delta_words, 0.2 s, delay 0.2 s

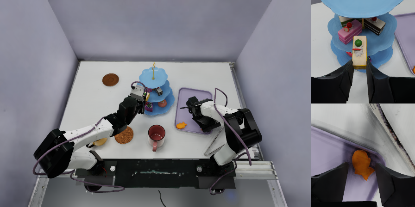R 316 910 399, 62 78 10, 21 -4 -98, 54. L -54 772 482, 38 30 87, 92 -3 -39, 24. Camera 933, 2 86 52, 100 -2 0

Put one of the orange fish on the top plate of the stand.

R right 1 down 7 away 5 tipaway 2 cw 1 open 1 L right 26 up 21 away 40 tipaway 3 cw 2 tipright 1 close 24
